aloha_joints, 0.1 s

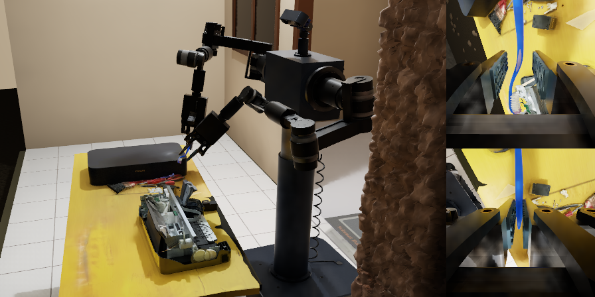R joints 10 70 -80 91 87 -1, 438 -113 209, 18 5 -98, 87 -47 14, 7. L joints 8 79 -101 -42 72 20, 475 -41 198, 61 -31 -73, -65 33 -68, 29. Camera 950 1675 873, -32 -88 -34, -94 35 0
[0.147, 1.371, -1.767, -0.735, 1.255, 0.358, 0.34, 0.171, 1.229, -1.402, 1.587, 1.520, -0.024, 0.08]

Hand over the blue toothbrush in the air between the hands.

[0.148, 1.371, -1.767, -0.735, 1.255, 0.358, 0.23, 0.171, 1.229, -1.402, 1.587, 1.520, -0.024, 0.01]
